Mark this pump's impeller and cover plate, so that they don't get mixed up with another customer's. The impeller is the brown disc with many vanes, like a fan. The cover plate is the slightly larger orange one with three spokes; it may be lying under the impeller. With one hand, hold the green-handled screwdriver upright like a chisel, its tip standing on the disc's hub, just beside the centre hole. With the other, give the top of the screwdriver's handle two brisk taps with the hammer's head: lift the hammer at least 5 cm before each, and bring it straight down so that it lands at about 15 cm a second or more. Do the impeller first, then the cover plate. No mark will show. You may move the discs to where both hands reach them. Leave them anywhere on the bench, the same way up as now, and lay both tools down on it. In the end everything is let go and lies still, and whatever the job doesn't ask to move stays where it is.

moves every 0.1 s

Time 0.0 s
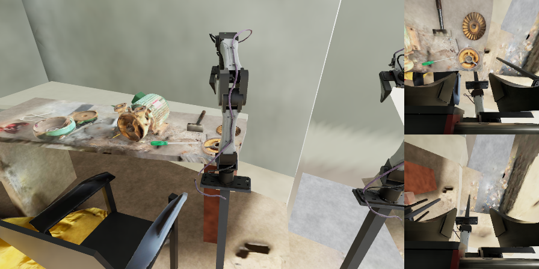C530 R703592477511585551599498483087 L528593507506589544598503480087

L491507506498492500460
L482515512497485500460
L474522517496478499469
L468526520495474500492
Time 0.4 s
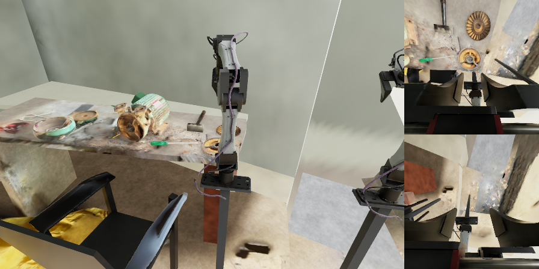C530 R703592477511585551599498483087 L524597509502591542600501492043

L467525520496473500495
L466524518497473501500
L465525516497473501500
L464525514497472501500
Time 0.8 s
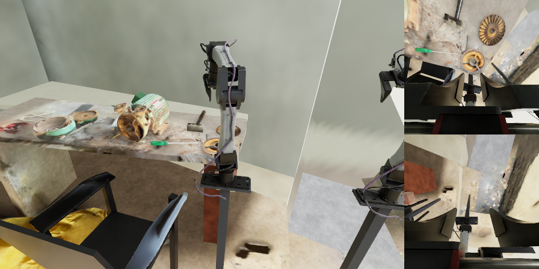C530 R703592477511585551599498483087 L514605515492593537598501517040

L463527513497472501500
L463527511497472501500
L462528509498472502500
L462528508498472502500
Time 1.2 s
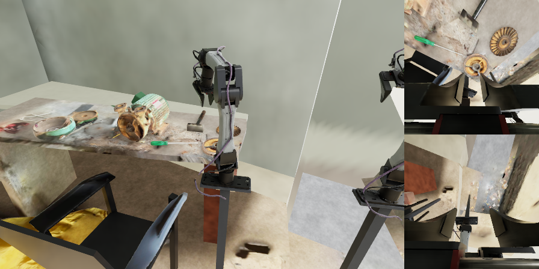C530 R703592477511585551599498483087 L503613518483594530590502543040

L462528505498472503500
L461528504498472503500
L461529501498472503500
L461529500498472503500
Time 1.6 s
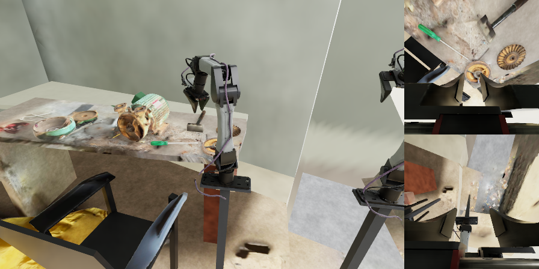C530 R703592477511585551599498483087 L492622519475594523576504565040

L461529497498472503500
L461529496498472504500
L461530493498472504500
L462530491498472505500
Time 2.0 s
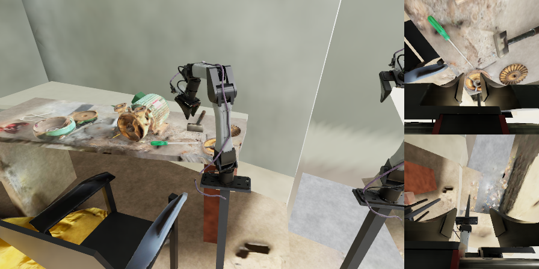C530 R703592477511585551599498483087 L481631518469594514557506582040

L463530489498473505500
L463530488498473505500
L463530486498473505500
L464530484498474505500
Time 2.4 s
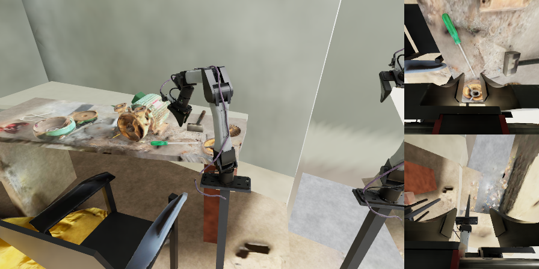C530 R703592477511585551599498483087 L470639515464593505534508594040

L475522487498481504500
L480521489499482504500
L483521490500483504500
L484524489499483503500
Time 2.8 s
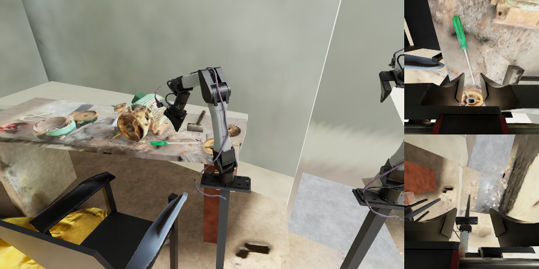C530 R703592477511585551599498483087 L465645512462592500518507598040

L487519490498487503500
L490517492499489503500
L493515493500490502500
L493516493499490502500
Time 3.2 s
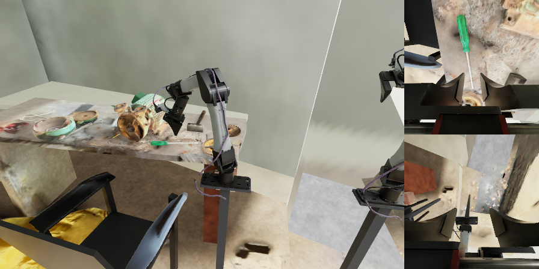C530 R703592477511585551599498483087 L463650512461592498509506599040

L493514493499491502500
L493514493499491502500
L494516492499492501500
L494516491499492501500
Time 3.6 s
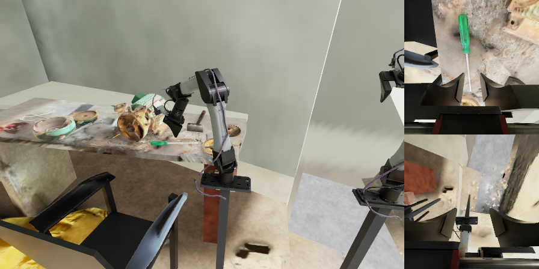C530 R703592477511585551599498483087 L462652512461592499503503600040

L494514491498493501500
L495511492497494501500
L496508493497496501500
L496507492496496501500
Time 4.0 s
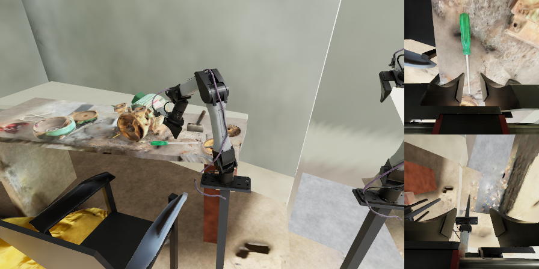C530 R703592477511585551599498483087 L462654512461592499500501600040

L497506492496497501500
L497506491496497501500
L497506491496497501500
L497506491496497500500
L497506491496498500500
L497506491495498500500
L498506491495498500500
L498506491495498500500
L498505491496498501500
L498505491496498501500
L498505491496498500500
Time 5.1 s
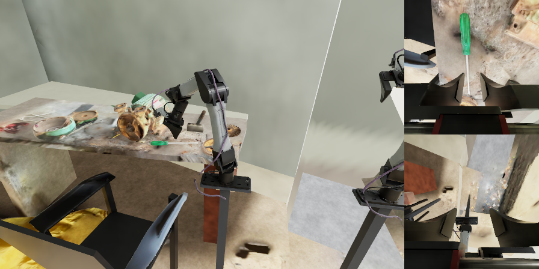C530 R703592477511585551599498483087 L462654512460592499499501600040

L497505491496498501500
L497504492496498501500
L497504492496498501500
L497504491496498500500
L498505491496498500500
L498505491496498500500
L498504491496498500500
L498505491495498500500
L498504491496498501500
L497505491496498500500
L498505491496498500500
L496513487494497501500
L495520483493497501500
L495524480493496501500
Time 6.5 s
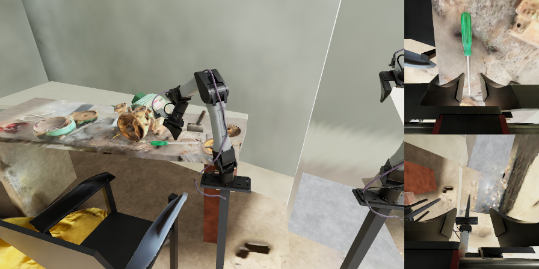C530 R703592477511585551599498483087 L462657510461592497499502600040

L494520482493497501500
L494517488495497501500
L494515492496498501500
L496517491496498501500
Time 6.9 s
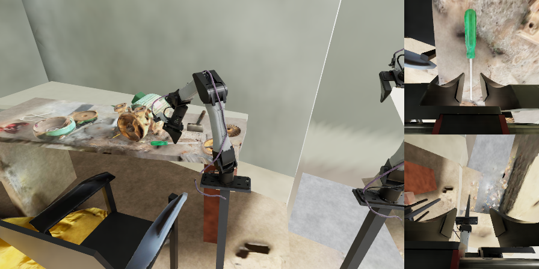C530 R703592477511585551599498483087 L461661509461592496498503600040

L497514490495498501500
L497513490495498501500
L496513491496498501500
L497512491495498501500
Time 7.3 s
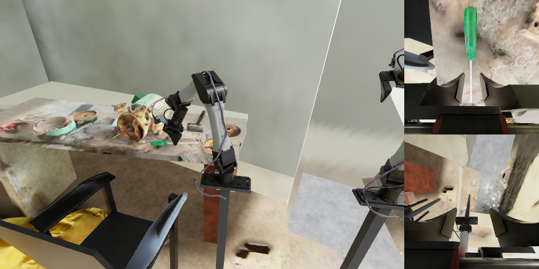C530 R703592477511585551599498483087 L461663509460592496498503600040

L497514490495498501500
L497514490495498501500
L497512490495498501460
L498509490495498500460
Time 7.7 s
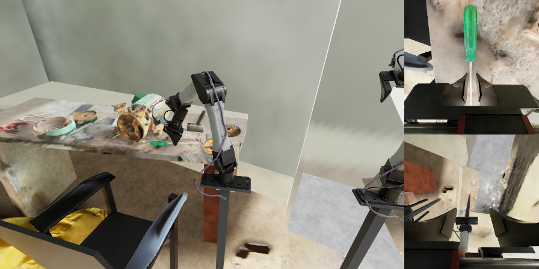C530 R703592477511585551599498483087 L460664509460591496497503600013

L499509490495498500480
L499509490495499500495
L499509490495499500495
L499509490495498500495
L499509490495498500495
L499509490495499500495
L499509490495499500495
L499509490495499500495
L499509490495498500495
L499509490495498500495
L499509490495499500495
L499509490495499500495
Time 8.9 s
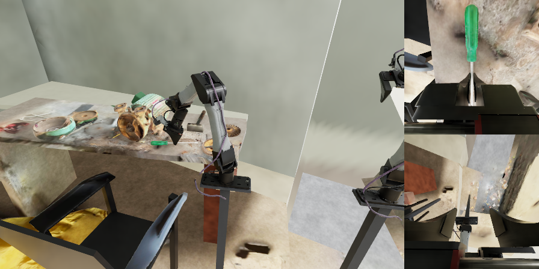C530 R703592477511585551599498483087 L460665509460591496497503600006

R496501514503498500489 L502495488496499500495
R493501529505496499489 L505480486497499500495
R488502542508495499493 L508467484
R486502550510495499500 L510453484499499500495
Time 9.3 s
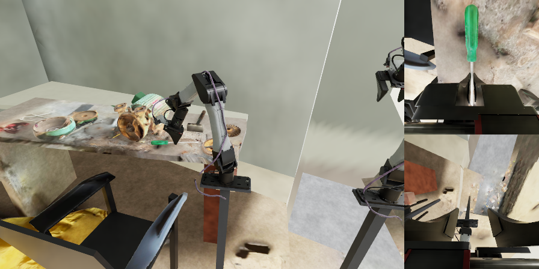C530 R701594484508584554599498488077 L462662507460592495497504600006

R484501551511496500500 L511448489501501501495
R483499550512496500500 L511448495503502501495
R481498550513496500500 L513457505506506500495
R479498549513496500500 L516466511508509499495
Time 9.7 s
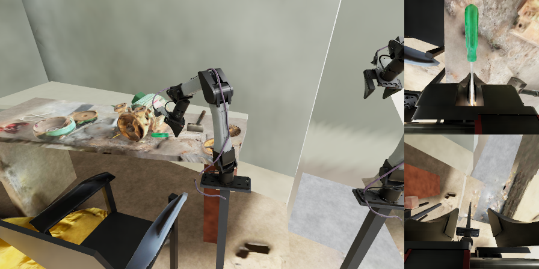C530 R694595497504579562600499495077 L464650507460591500499499600006

R477498549513496501500 L521476522512515499495
R476497548512497501500 L524483531515519499495
R474497547512497502500 L525487535517521500495
R472497546512497502500 L524490539518522501495
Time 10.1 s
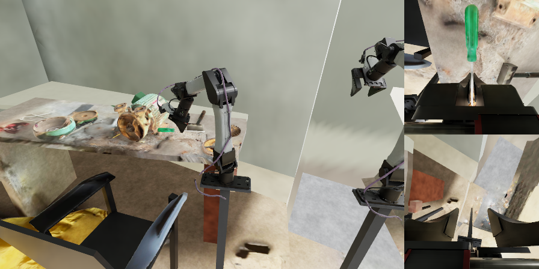C530 R686596509498573568600501501077 L471648514464592517514488598006

R470495544513497502500 L523487540520523502495
R468495543513497502500 L523482542522523503495
R466496541513497503500 L524478541523524504495
R466496540513497503500 L525475542524524505495
